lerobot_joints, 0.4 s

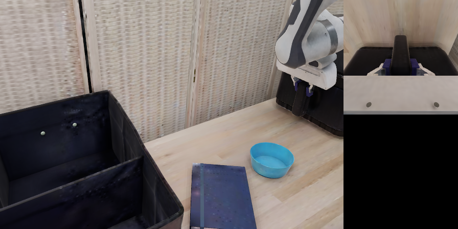R joints -12 22 -24 -130 -16 158 118, 449 -355 129, -1 -30 -95, 100 -4 0, 33. Camera -88 508 551, 73 -47 -50, -54 -84 2
{"j1.pos": -11.9, "j2.pos": 21.6, "j3.pos": -24.5, "j4.pos": -129.6, "j5.pos": -16.3, "j6.pos": 157.7, "j7.pos": 118.2, "grip.pos": 41}

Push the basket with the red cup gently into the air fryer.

{"j1.pos": -14.9, "j2.pos": 23.7, "j3.pos": -24.2, "j4.pos": -127.6, "j5.pos": -15.6, "j6.pos": 158.8, "j7.pos": 115.2, "grip.pos": 29}
